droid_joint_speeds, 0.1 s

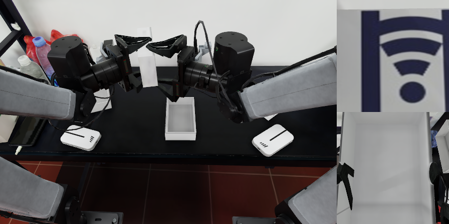R joints 28 89 35 50 -38 90, 319 55 207, 41 91 -4, -5 -2 -100, 97. L joints -5 83 28 52 48 -91, 354 77 205, 61 -79 -2, 6 1 100, 86. Camera -94 -8 519, 65 6 -76, 4 -100 -4

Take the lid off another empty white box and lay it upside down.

[0.06, -0.03, 0.00, -0.02, 0.05, 0.02, 0.00, 0.00, 0.00, 0.00, 0.00, 0.00, 0.00, 0.19]
